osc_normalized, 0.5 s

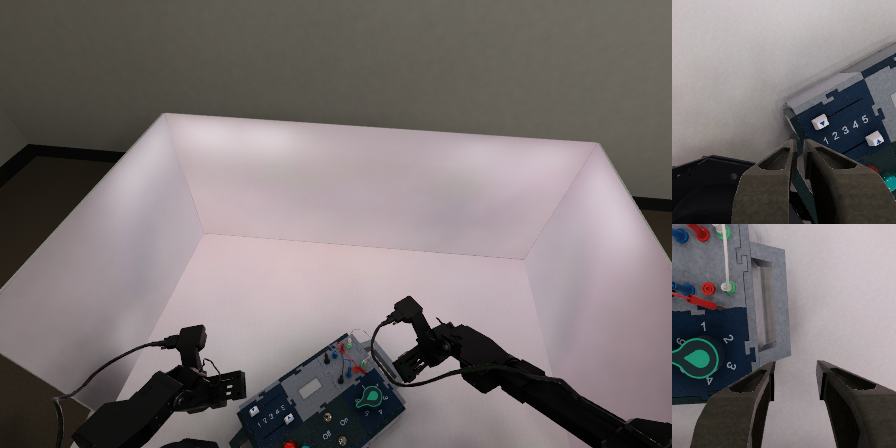R 263 -129 173, 22 18 -96, 63 -77 0, 29. L 138 254 205, 26 -8 -96, 25 -96 14, 4. Camera -51 30 927, 68 4 -74, 9 -100 2

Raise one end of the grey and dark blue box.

[0.014, 0.085, -0.139, -0.038, 0.038, 0.047, 0.23, -0.093, -0.009, -0.163, -0.028, 0.263, 0.056, 0.99]
